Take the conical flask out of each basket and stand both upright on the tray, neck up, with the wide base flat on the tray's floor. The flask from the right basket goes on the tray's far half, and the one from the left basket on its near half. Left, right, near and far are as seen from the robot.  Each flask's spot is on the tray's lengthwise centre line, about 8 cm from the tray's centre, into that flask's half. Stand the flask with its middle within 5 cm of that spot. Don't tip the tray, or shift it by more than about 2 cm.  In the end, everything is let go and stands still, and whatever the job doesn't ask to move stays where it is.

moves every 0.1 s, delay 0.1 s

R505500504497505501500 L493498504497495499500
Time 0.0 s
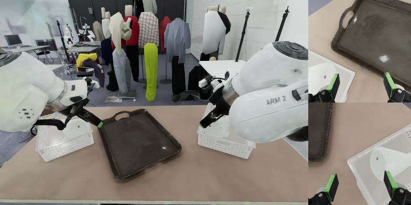C528 R550588372482583553580481557082e593487242 L434590378521584550584511447082e385487251

R510500508495510502500 L487497507495490498500
R514499514492513502500 L480495512492487498500
R514500515491515503500 L480497513491486498500
R515500516491516503500 L478497514491485498500
R515500516491516503500 L479497514491484497500
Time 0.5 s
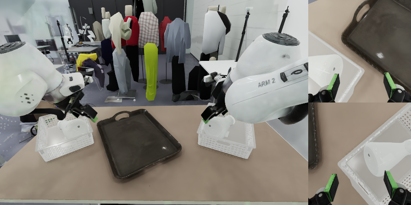C528 R556589377489588546591491540082e591487245 L426588383514589543594502465082e386487252

R515501515491516503500 L479499512491484497500
R515500516491516503500 L479499513491485497500
R515501515491516503500 L478500514491485497500
R515501515491516503500 L478499514490485497500
R516501516491515503500 L478500514490485497500
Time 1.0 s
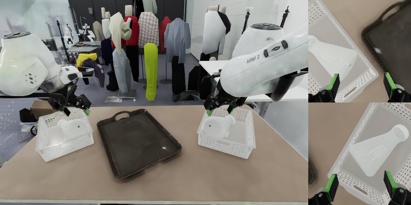C528 R564589385495594533599502511082e589487256 L414588389508595531600493495082e388487260

R515501515490515503500 L479500513491485497500
R515502515490516503500 L479501513491485497500
R515502516491516503500 L479501513491484497500
R515503515491516504500 L479502514491484497500
R514503515491516504500 L479503513491485497500
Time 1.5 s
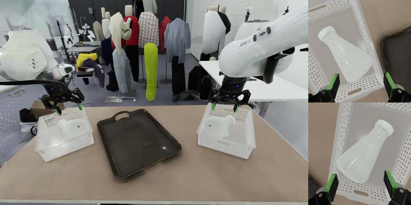C528 R574591393496599516597507477082e590489270 L401589397507599516595489529082e388489273

R514502515491515504500 L479503513490485497500
R514503515491515503500 L479502514490485497500
R515504515490516503500 L479504514491485497500
R514505515490516503500 L480506513491485497500
R513506515491516504500 L480507512491485497500
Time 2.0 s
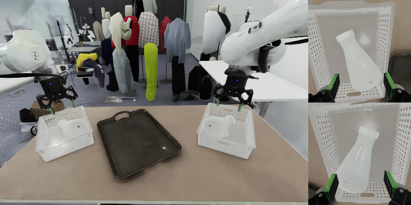C528 R582594400493600500585506448082e592494284 L389592403510600501582491557082e388493287

R513506513492514504500 L482506512491486497500
R508503508495508502500 L489503508495491498500
R505503507496507502500 L492504506496493498500
R504504506495509502500 L493504505496492498500
R507505507495508502500 L490506506495493498500
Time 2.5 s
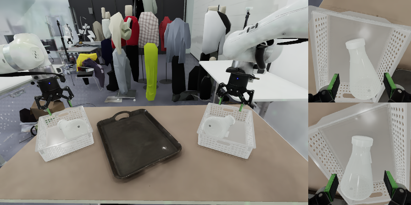C528 R586597404487599491573504431082e593499294 L382595407515599492569495572082e386498296

R506505507496506501500 L492505506496494499500
R501501503498504501500 L497501503497496500500
R501501502498503501500 L497501502498497499500
R503503503498504501500 L496504503498496499500
R504504504497505501500 L495506503497495499500
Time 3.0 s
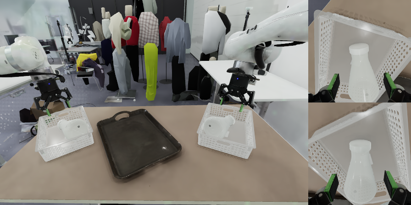C528 R588599406484598487567501425082e594502298 L379598409517598489563498578082e385501302

R503504504498505501500 L496505503497496499500
R502502503498503501500 L498501503498497499500
L498500502
hold
hold
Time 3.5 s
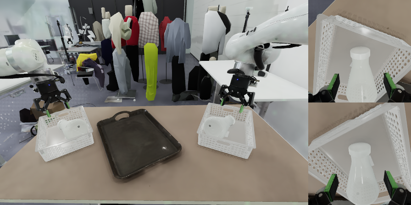C528 R589600407483597485563500422082e595505301 L378599410518597487559500581082e384503305

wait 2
R499513499 L502513498
R499525498 L503525496
R499523500 L503523498
R498518500501500500486 L503516499501500500486
R497513499501500501486 L502512498501500500486
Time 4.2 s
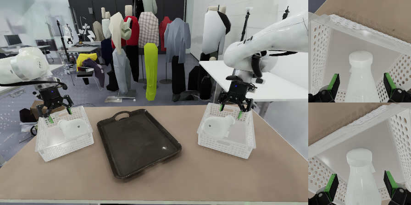C528 R589608407483597485563500422078e595506303 L379607408518597486559500581078e385504306

R497517497501500500490 L503517497501500500489
R497515499 L503515498
R498507500 L502506500
R499506500 L501504500
R500507500 L501506500
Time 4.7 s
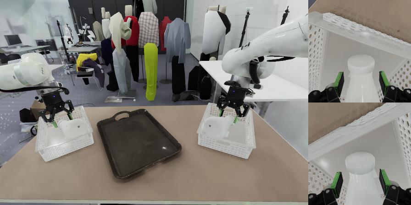C528 R587614406482597486563500422067e595506303 L380613407518597487559500581067e385505306

R499509500 L502509499
R498508500 L502509499
R498508500 L502507499
R499506500 L501505500
R499504500500500501460 L501503501500500500460
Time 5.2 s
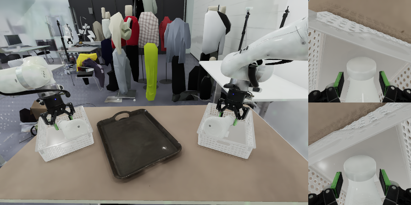C528 R587618405483597486563500422067e594507304 L381617407518597487559500581067e385505307

R499502500500500501460 L500502501500500500460
R500502500500500500460 L500501500500500500460
R500502500500500500460 L500501500500500500460
R500501500500499500460 L500500500500500500460
R500501500500499500460 L500500500500500500460
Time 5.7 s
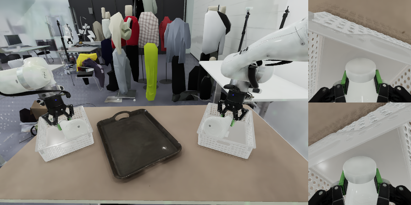C528 R587618405482597486563500422047e595507304 L381617407518597486559500581048e385505307

R500501500500500500460 L500500500500500500460
hold
hold
R500491501504497501490 L501492500504503499490
R499481501508493502490 L501483500508506498490
R497469499511491504490 L502472498512508497490
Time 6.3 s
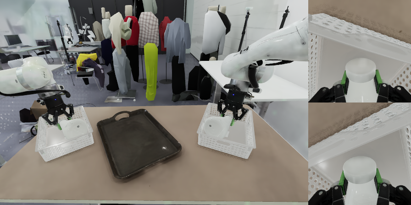C528 R587616406482598489565504424047e595506302 L381615408519598489561497579048e385504305

R494465498512491505490 L503469496513510496490
R489469499512490505490 L508472496513510496490
R484471499513490505490 L511474496513510496490
R478473500513490505490 L515475494513510497490
R477475500513490505490 L516476493513510496490
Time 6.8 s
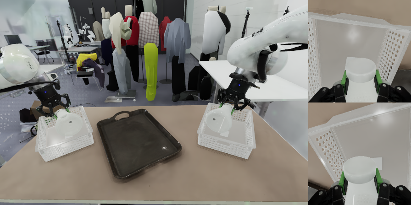C528 R580598407473596509578527443047e594496289 L386599407526596510575474561048e385495289

R474479500512490504490 L519479491513511496490
R473480501513490505490 L521481492514510496490
R472481500513490505490 L523482491513510497490
R471482500513490505490 L524483490513510497490
R470485501512490504490 L525484491513510496490
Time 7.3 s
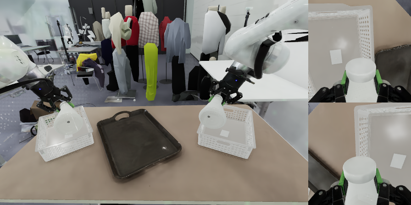C528 R565588407463590524584543468047e592492279 L397588402535590526582457537048e386489275

R469485501512490505490 L525486491514510496490
R470486501513490505490 L526487489513510496490
R469486501513490505490 L526487490513510497490
R468487501513490505490 L526488490513510496490
R468487501513490505490 L526488490514510496490
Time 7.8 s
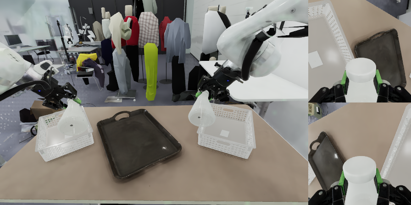C528 R548581408450579535584554496047e589491275 L411580398548579538583446509048e387488264

R469488501513490505490 L526490489514510496490
R468489501513490505490 L526489489513510497490
R467489502513490505490 L527491490513510496490
R468491502513490505490 L526491490513509496490
R467491503513490505490 L526492490514509496490
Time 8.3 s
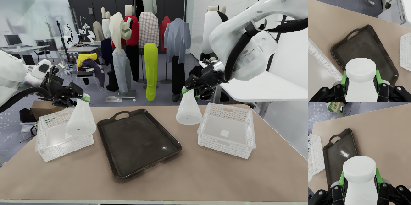C528 R531576408437566541577558526047e587491275 L425575393561565545578441479048e386487256

R467491503513490506490 L527492489513510497490
R467491503513490505490 L527492489513510496490
R467492503513490505490 L527494489513510496490
R467492503512490505490 L527494489514510496490
R467493502513490506490 L528494489513510496490
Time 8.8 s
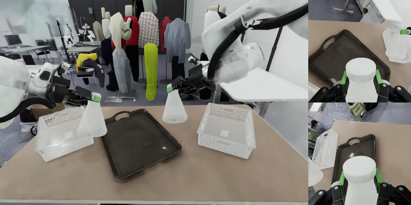C528 R513573409424551541565555553047e585493280 L441572387573550546568446451048e384487254

R467493503513490505490 L527495489513510496490
R466494503513490505490 L527496489513510496490
R466495503512490505490 L527498489513510496490
R467496503513491506490 L527498490513510496490
R467497503513490505490 L527500490513510496490
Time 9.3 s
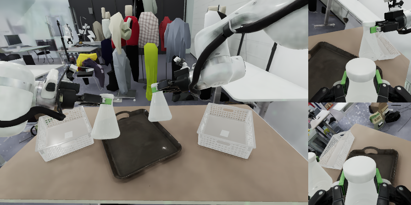C528 R495571410413535535548545576047e583497288 L456569381585534541552456427048e385487256

R466497503513490505490 L527501490513510497490
R467498503512490505490 L528503490512510497490
R467500503513490505490 L528502490512510496490
R467502502513490505490 L527504491513510496490
R466503503512490505490 L526507491513510496490
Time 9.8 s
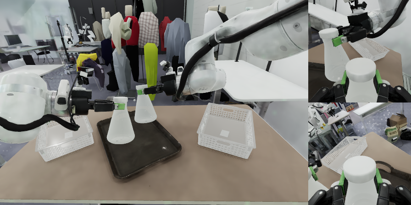C528 R477572410405520523528528592047e581505300 L471570375594519529534473410048e388488263

R468506503513490505490 L526510491513510496490
R469507503513490505490 L526512491513510496490
R471512503512490505490 L523516492512510497490
R474514502511491504490 L520517494511509497490
R484509503508494502490 L511512497507505498490
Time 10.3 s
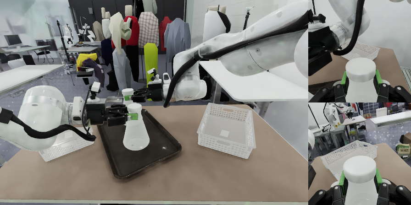C528 R461578410401509508509508599047e577516311 L484577370599508514515494401047e393490275

R490508502505496501490 L506511498504503498490
R493508501504497501490 L505510498504502499490
R492513500503498502490 L505513498503503499490
R494512501502498501490 L504511499502502499490
R495504501502498501490 L503506499502502499490
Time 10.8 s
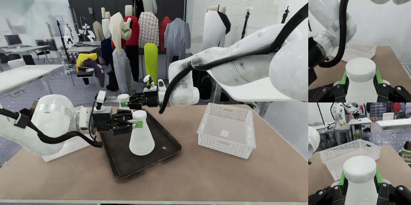C528 R457585411400506503504502600047e575524317 L487583369599505510510499400047e397492283

R497502501 L501506499
R498505500 L501507500
R499506500 L500507499
R499505501 L500506499
R499506500 L500505500
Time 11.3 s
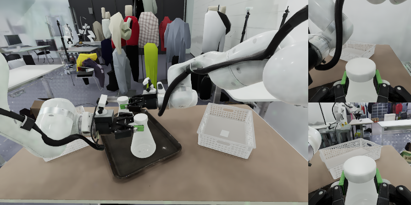C528 R457587411400506502502501600047e574527318 L487586369599505509509500400047e398493286

R499506500 L500504500
R499505500 L500504500
R499505500 L500504500
R499505500 L500504500
R499505500 L500504500
R499505500 L500504500
R499505500 L500504500
R500505500 L500504500
R500506500 L500504500
R500507500 L500505500
R500509500501500499535 L499507500500500501535
R501511500501501499535 L499509500500500501535
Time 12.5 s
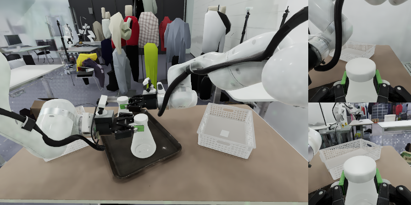C528 R456587411400505502502501600047e575527318 L487586369600504509509500400047e398494286

R509510499501501499535 L490509499500499501535
R516500499500500500527 L483500498500500500527
R530484500500500500517 L470486496500500500518
R537478498500499500508 L463478494500501500509
R533462496 L467461494
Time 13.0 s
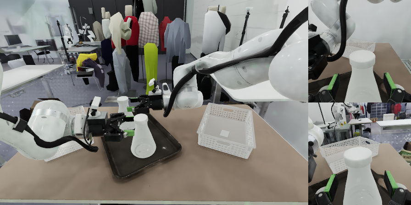C528 R467586411400506503503501600082e578523317 L476585369599505510510500400082e395492283

R526451496 L474451494
R511468496 L489467496
R502492497 L496493497
R498508499 L501507499
R499502501 L501501500
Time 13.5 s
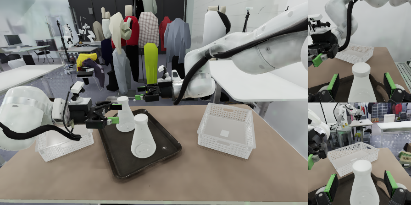C528 R474575410400506502502501600082e583515311 L470574367599505509509500400082e389489272

R500494501 L500496499
R500497500 L500498498
hold
hold
hold
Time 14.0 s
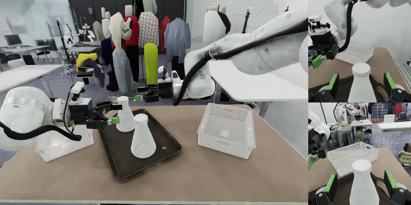C528 R474574410400506502502501600082e583515312 L470573367599505509509500400082e389489273

hold
hold
hold
hold
hold
